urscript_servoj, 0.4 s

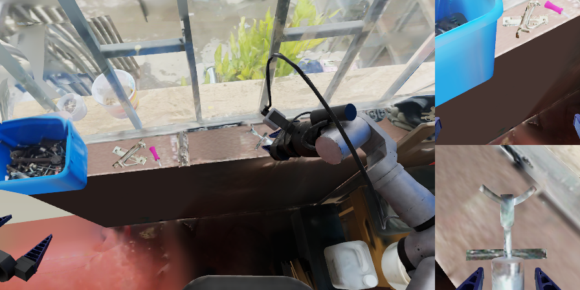R joints -59 -55 44 -86 -82 59 -111, 512 -132 21, 35 51 -79, 82 -57 0, 41. L joints 66 51 69 -131 125 52 136, 244 413 180, 74 -31 -59, -39 -92 -1, 103. Camera 151 0 850, 39 2 -92, 0 -100 -2
servoj([-1.0281, -0.9575, 0.7714, -1.4953, -1.4397, 1.0269, -1.9390]) # right
rq_move(155) # right
servoj([1.1550, 0.8858, 1.2088, -2.2821, 2.1755, 0.8994, 2.3738]) # left
rq_move(0) # left

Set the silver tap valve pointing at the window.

servoj([-1.0293, -0.9561, 0.7713, -1.4904, -1.4448, 1.0276, -1.9498]) # right
rq_move(255) # right
